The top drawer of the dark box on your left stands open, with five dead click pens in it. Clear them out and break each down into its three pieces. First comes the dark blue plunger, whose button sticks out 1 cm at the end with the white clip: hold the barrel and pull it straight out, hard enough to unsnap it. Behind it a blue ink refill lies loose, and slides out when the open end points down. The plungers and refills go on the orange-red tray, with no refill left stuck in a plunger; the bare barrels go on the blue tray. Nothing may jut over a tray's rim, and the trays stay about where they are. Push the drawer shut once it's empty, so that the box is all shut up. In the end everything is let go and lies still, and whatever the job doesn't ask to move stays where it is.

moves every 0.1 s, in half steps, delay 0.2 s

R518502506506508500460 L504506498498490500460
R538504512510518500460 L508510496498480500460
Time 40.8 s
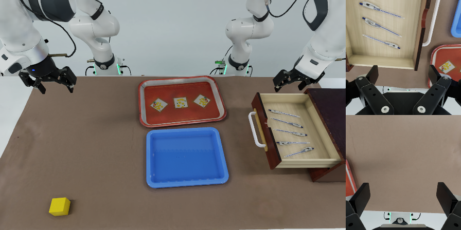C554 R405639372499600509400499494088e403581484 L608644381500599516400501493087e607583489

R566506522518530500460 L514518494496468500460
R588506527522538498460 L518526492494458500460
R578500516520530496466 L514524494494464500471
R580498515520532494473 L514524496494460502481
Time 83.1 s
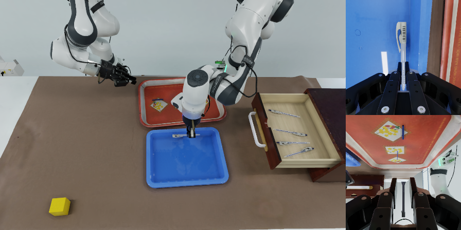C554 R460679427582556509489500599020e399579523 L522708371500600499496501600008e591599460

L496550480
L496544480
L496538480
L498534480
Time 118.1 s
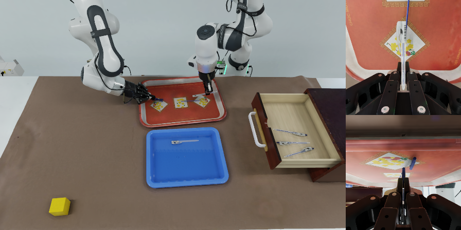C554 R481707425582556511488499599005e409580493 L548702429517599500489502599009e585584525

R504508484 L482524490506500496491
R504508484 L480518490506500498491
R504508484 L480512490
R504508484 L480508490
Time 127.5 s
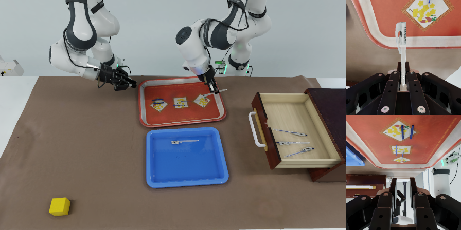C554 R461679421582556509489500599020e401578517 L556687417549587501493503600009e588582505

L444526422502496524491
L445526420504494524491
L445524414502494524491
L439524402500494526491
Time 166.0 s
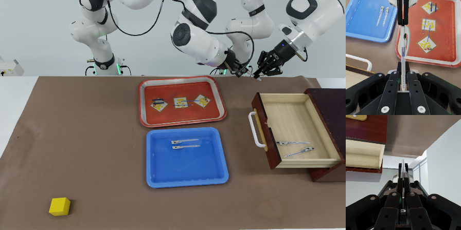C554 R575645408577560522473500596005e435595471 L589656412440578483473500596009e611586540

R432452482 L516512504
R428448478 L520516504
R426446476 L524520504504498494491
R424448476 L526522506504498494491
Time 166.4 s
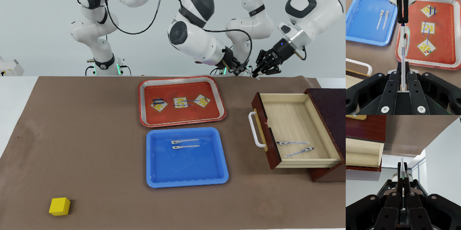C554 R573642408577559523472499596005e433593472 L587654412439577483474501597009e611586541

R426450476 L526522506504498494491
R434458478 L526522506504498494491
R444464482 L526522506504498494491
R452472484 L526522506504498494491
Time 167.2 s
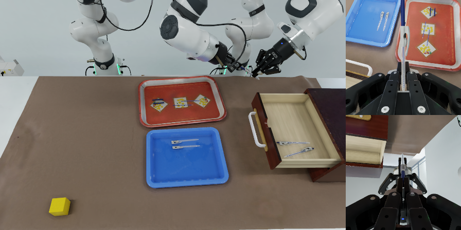C554 R567637406577559523472499596005e430591474 L586654411438577482474501597009e611586541

R462480488 L528524506504498492491
R462482488 L528524506504498492491
R462482488 L526522506504498492491
R464482488 L524520504504500494491
R464482488 L524518504504500494491
R464482490 L522518504502500494491
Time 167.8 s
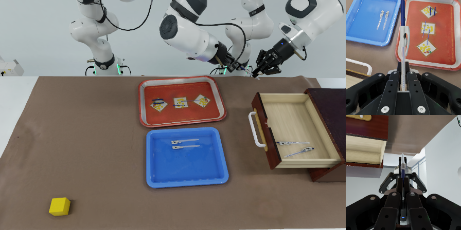C554 R566636406577559523472499596005e430591474 L587655412438577483474501596009e611586541

R464482490 L520516504502500494491
R466484490 L518516504502500494491
R468486492 L516512502
R476492502 L508502496
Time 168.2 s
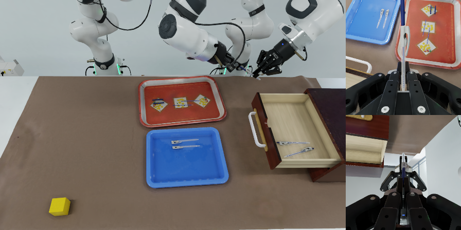C554 R565636405578559522473500596005e429590474 L588656412439577483473500596009e611586541

R482498510 L506496494
R484502514 L506494492
R484502514 L506492492
R486502510 L506492492
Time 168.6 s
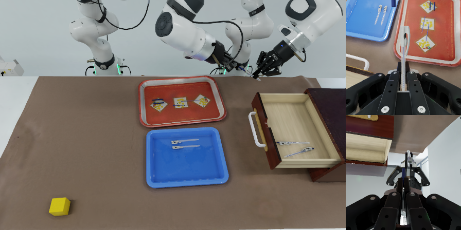C554 R563634403578559520474501597005e428590475 L589658413440578484474499596009e611586541

R488502508 L506492492
R488504508 L506492492
R490504508 L506492492
R490504508 L506492492
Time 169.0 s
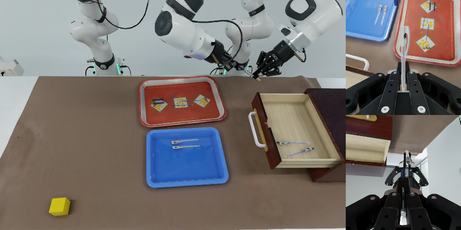C554 R563634403578559520474501597005e428589475 L589658413440578484474499596009e611586541

R490502506 L504492492
R490502506 L504492492
R490502506 L502494494
R490502506 L502498496
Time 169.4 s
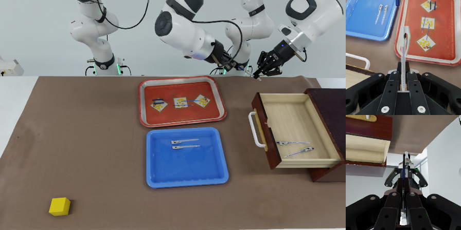C554 R563634403578559521474501597005e428589475 L590658413440578484474500596009e610586541

R490502506
R492500506
R494500506
R496500504
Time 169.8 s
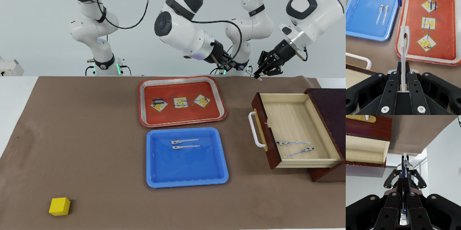C554 R562634404577560521474500597005e428589475 L590657413440579483474501596009e610586541

hold
hold
hold
hold
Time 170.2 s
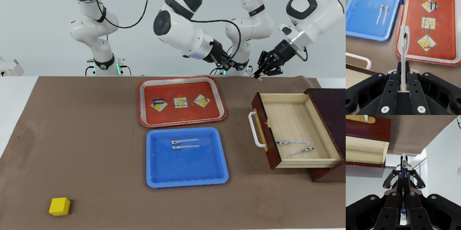C554 R561634404577560521474500597005e427589476 L590657413440579483474501596009e610586541

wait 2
R480516504
R460532508500502500496
R438548512 L486502498502500496491
R424556514500506500496 L472504498504502492491
R418558515498508500496 L460506498504502488491
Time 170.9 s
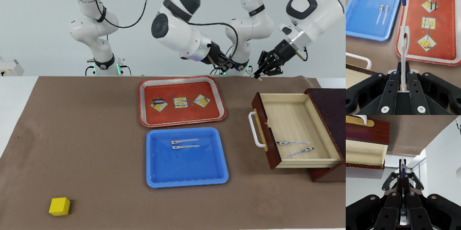C554 R559637404577560522473500596005e426588477 L590657413441579483474501596009e610586541

R416558515498508500496 L442508498506502482491
R418558515496508500496 L432512500506502478491
R418558513496510500496 L424512500508502476491
R420558511496510500496 L422518502508504476491
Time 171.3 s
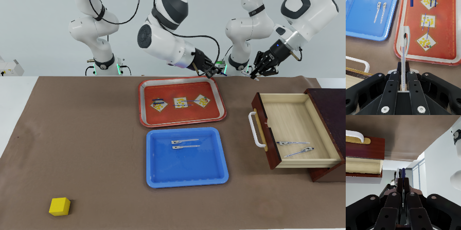C554 R549644406578559522474498597005e422585482 L586658413444582485475501597009e609586541

R420556509496510500496 L424524504508504476491
R420556509496508500496 L428528502508504476491
R422554510496508498496 L432536502508504476491
R422554510496508498496 L434542502508504476491
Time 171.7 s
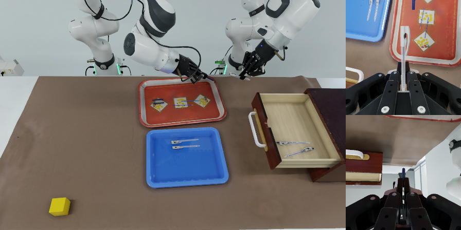C554 R537654409579558520477498597005e417582488 L576659413455589488477501597009e606586541

R422554510498508500496 L436546504508504478491
R422552512498508500496 L438552506508504478491
R424550512498508500496 L440556508508504476491
R426548514498508498496 L442558510508504476491
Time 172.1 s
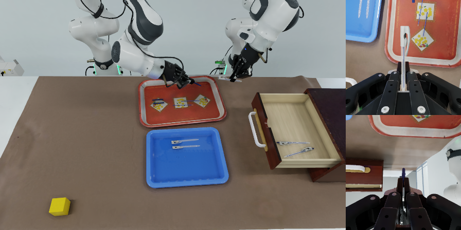C554 R525663411580558518479499598005e414580492 L567664415467594491480502598009e604585538

R426548514498506498496 L444562510508502476491
R424548514498506498496 L446564512508502478491
R426548514 L448566512506502478491
R426546514498504498496 L450566512506504478491
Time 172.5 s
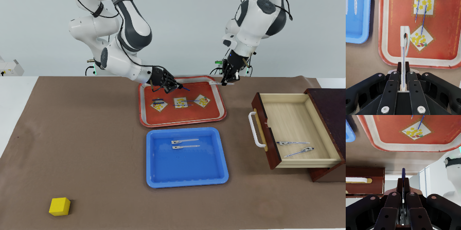C554 R511674412580558514483499599005e411579496 L559673417481598495482502598009e601584534

R428544514498504498496 L452566514506504478491
R428544514500504496496 L452566514508502478491
R430546514500504496496 L454564512508502480491
R430546514 L458564510506502482491
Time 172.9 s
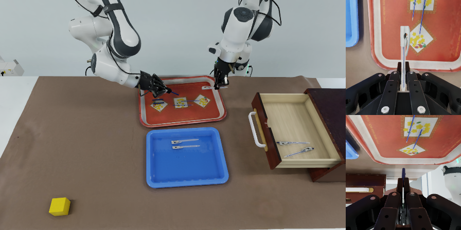C554 R501682414581558512485500599005e410579498 L554681419492600497485502599009e599583530

R432548512500504496496 L462562508506502482491
R444554510 L468562506506502482491
R454560508498504498496 L472558504506500482491
R466562504 L474554502506500486491
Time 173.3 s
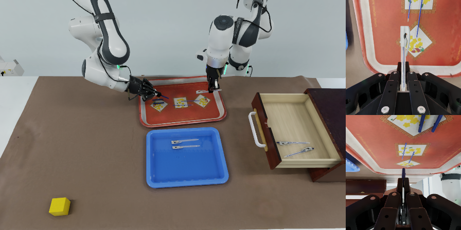C554 R487692417582557511488499599005e408579498 L549690421504600499488502599009e596581522

R484546498 L480540500506498492491
R494546490 L484536500504498492491
R502546484 L490532498504498492491
R504548484 L490532500504498492491
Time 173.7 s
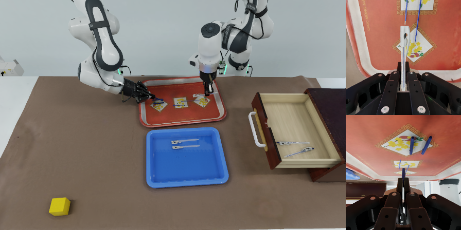C554 R481699419582556509489500599005e408579496 L546696422511599500489501599009e595581516

R504548482 L490532502504498494491
R504546480 L490530502504498494491
R504534478 L490524500
R506524478 L490524500502498496491
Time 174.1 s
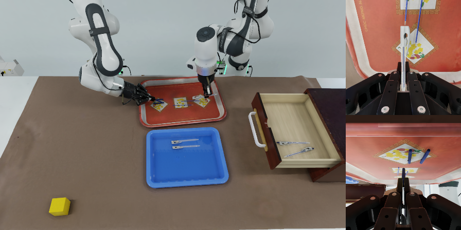C554 R481704420583556509489500599005e409580492 L546700422516599501489501599009e594581512

R506516476 L492526500502498496491
R508512474 L492528500502498494491
R508510474 L492530502504498494491
R508510474 L492528502
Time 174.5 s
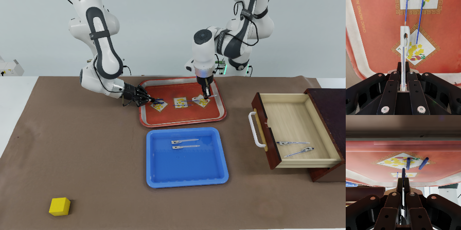C554 R480706421583556510489500599005e409580490 L546702422518598501490501599009e594581510

R508510474 L490522502
R508510474 L492516500
R508510474 L492512500
R508510478 L494512502
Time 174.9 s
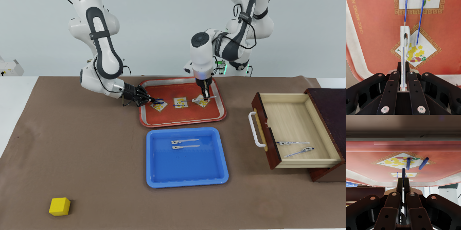C554 R480706421583556510489500599005e409580490 L546704422520598501490501600009e594581507

R508510484 L494512502
R506510492 L494512502
R506506496 L494512502
R504504498 L494512502
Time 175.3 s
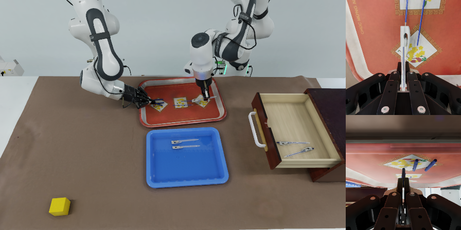C554 R481707418582556509489500599005e409581488 L545704422520598501490501600009e594581506

R504504500 L494512504
R504504500 L494510502
R504504500 L494508502
R504504500 L496504500
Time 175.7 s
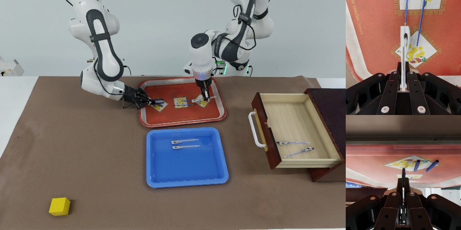C554 R481707418582556509489500599005e410581487 L545705422520598502490500599009e593581505

R504504500 L496504500
R502504502
R500504502
R498504502
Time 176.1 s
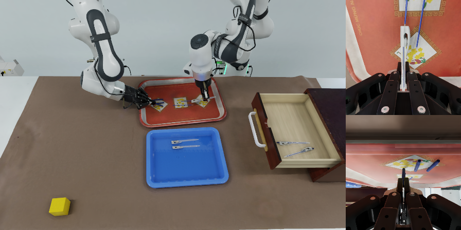C554 R481707417582556509489501599005e410581487 L545705422520598502489500599009e593581505

R498504502
R498504502502500500516 L494498500500500490491
R498504502502500500516 L490494498502500480491
R498504502502500500516 L482488500504500466491
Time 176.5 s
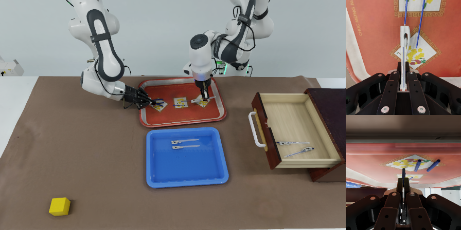C554 R482707417582556509489501599005e410581487 L545705422520598502489500599009e593581504

R500500502500500500505 L474482502508500456491
R490480498 L468482500510498452491
R480462496 L462484498512496450491
R462436496 L462490500514496452491
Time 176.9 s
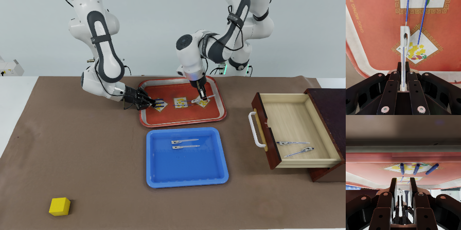C554 R481709418582556509489500599021e410581486 L544703422539592500491504599009e592583496

R448414500 L462494502514496454491
R454418510 L470500504512498468491
R450410514 L478498506510498474491
R444408522 L490494508508498476491
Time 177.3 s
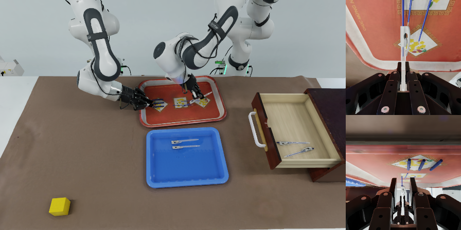C554 R478705414582556507490502599021e408580489 L540700421560580503490503599009e589589477

R450428528506498500500 L498490508506500480491
R444422528506498500500 L504488510504500486491
R438420530506498502500 L510488512504500492491
R448434532506498502500 L512488512504502494491
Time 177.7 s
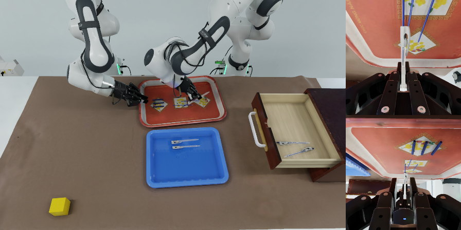C554 R472694412583555506490503599021e405579496 L538699420567574506489501599009e585595468

R444426530506498502500 L526480514
R440420532506498504500 L538472516504502498491
R450436532508498504500 L538472516
R462452530506498504500 L560460520502502504491
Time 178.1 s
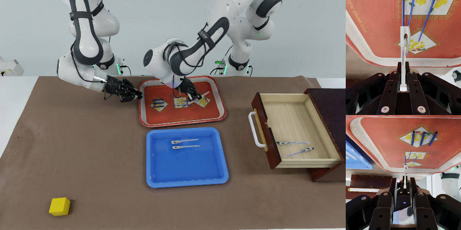C554 R466686411584555507490503599021e403578502 L538699420567574507488501599009e585595468

R476470530506498504500 L578450526502504508491
R484484532508496506500 L588444533502504512491
R484488532508496506500 L590440537500504510491
R484488532508496506500 L582446539500506508491
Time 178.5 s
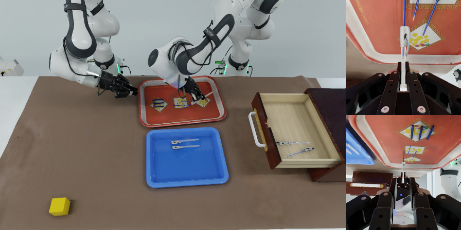C554 R463680411584554506491504599021e402578507 L543697418565575508487501599009e588592472

R486488530508498504500 L560460540500506506491
R486488530508498504500 L550470538500506506491
R486488530506498504500 L542476536502504506491
R486488530506498504500 L542480532504502506491
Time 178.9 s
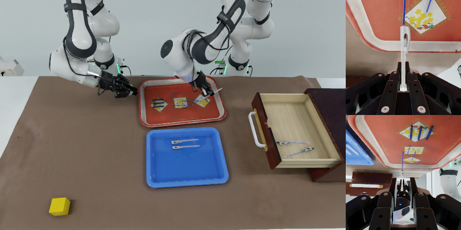C554 R463680412584554506490503599021e402578507 L552691419562578506488501599009e592586485

R486488530506498504500 L540480530504502506491
R486488530506498504500 L538480528504502506491
R486488530506498504500 L536480528502502506491
R486488528506498504500 L534480530502502506491
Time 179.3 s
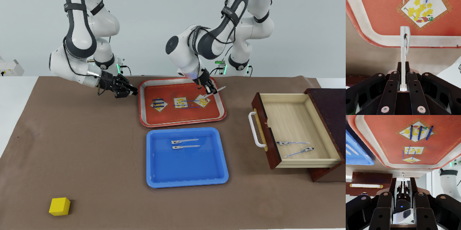C554 R463680412584555507490503599021e402578507 L556689420561579506488501599009e592583491

R488490522 L532480530502502506491
R494494516 L526482530
R498500510 L522486528
R500502508 L518488528
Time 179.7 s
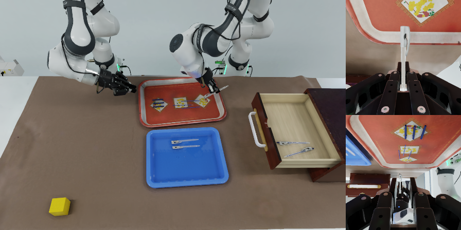C554 R461679414583555508490501599021e402578509 L558688420559580506488502599009e593583495

R500502506 L516490526
R498502504 L514492526
L514492526504502504491
L514490526504502504491
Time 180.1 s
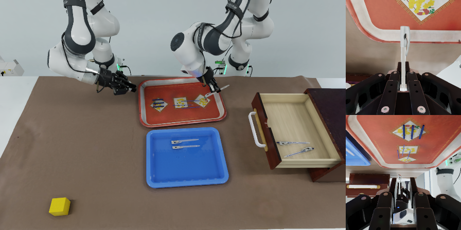C554 R461679415583555509489500599021e402578510 L559687421559580505488502599009e593582497

L514490526
L514490526
L514490526
L514490526
L514488520
L510484512
L506484506
L500488502
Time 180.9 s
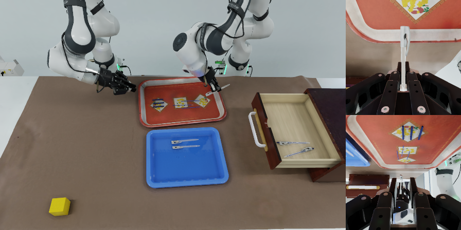C554 R461679415583556509489500599021e402578511 L560688423558581508488499599009e593582499

L498492500
L496496500
L494498500
L494498498
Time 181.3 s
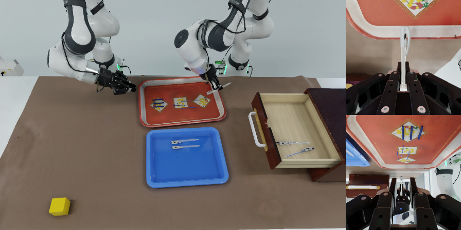C554 R461679415583556509489500599021e402578511 L561686424558581506489500599009e593581503

L494498498
L494496498
L494496498
L494496498
L494496498
L494496498
L480502474500502506491
L466506450498502512491
L454510428498502516491
L447516414500502520491
L443526404504500520491
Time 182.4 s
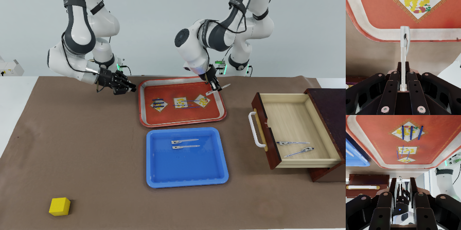C554 R461679415583556509489500599021e402578511 L559686421555583504490502599009e593581502

L455528420506500516491
L453532416506500516491
L451534410504502516491
L447532400502502518491
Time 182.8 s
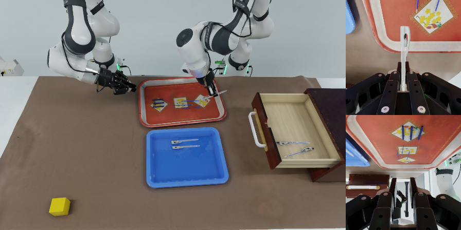C554 R461679415583556509489500599021e402578511 L553687412546589503490502600009e594582496

L457528418502502512491
L457530416504502514491
L453532410502502514491
L449532400502502518491
